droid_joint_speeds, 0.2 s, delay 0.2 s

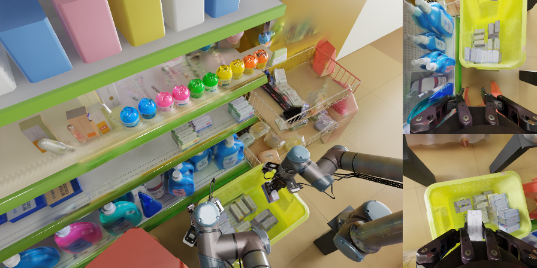R joints 98 -96 137 -132 -80 23, 333 -93 424, 0 17 -98, 25 95 17, 35. L joints 64 -112 137 -128 -84 -114, 388 311 514, 25 0 -97, -97 0 -25, 46. Camera 111 465 1584, 49 -32 -81, -54 -84 0

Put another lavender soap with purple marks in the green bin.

[-0.01, 0.00, 0.00, 0.00, 0.02, -0.03, 1.00, 0.00, 0.00, 0.00, 0.00, 0.00, 0.00, 0.48]
